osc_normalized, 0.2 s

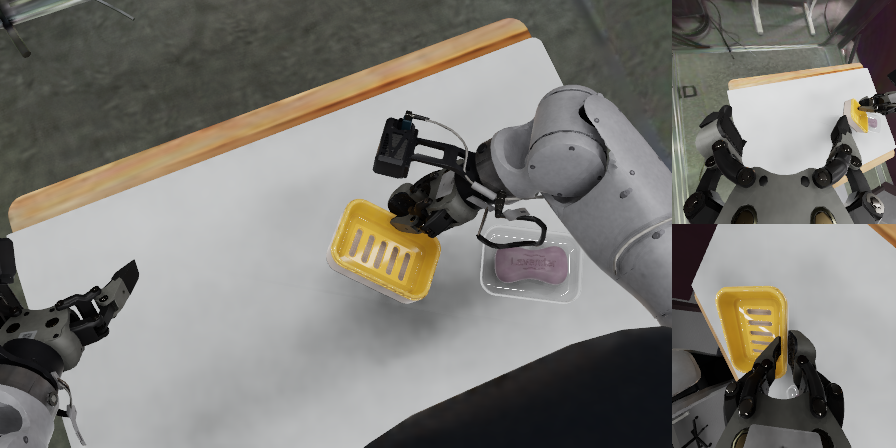R 417 -127 116, 10 68 -72, 74 -54 -41, 9. L 443 225 289, 73 -35 -59, -25 -94 24, 120. Camera 193 43 1097, 24 -9 -97, -36 -93 0

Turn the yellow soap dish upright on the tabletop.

[0.031, -0.031, -0.073, -0.192, -0.027, 0.107, 1.00, 0.052, 0.104, 0.011, 0.200, -0.059, 0.107, -1.00]
